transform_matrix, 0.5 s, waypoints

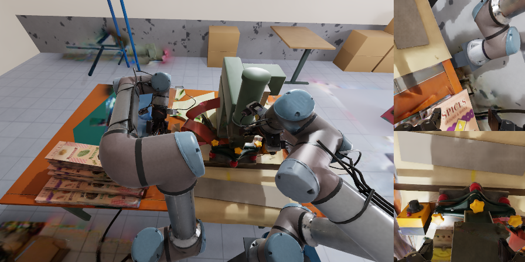R 373 -161 413, 46 -2 -89, -2 100 -3, 87. L 424 284 293, -63 11 -77, -68 40 61, 67. Camera -87 72 920, 68 1 -73, 4 -100 2
right matrix: -0.886 -0.021 0.464 0.373 -0.033 0.999 -0.019 -0.161 -0.463 -0.033 -0.886 0.413; gripper: 0.087
left matrix: -0.370 -0.684 -0.628 0.424 -0.912 0.395 0.108 0.284 0.175 0.613 -0.770 0.293; gripper: 0.067

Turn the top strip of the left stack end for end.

left matrix: -0.305 -0.609 -0.732 0.464 -0.942 0.079 0.327 0.279 -0.141 0.789 -0.597 0.210; gripper: 0.072
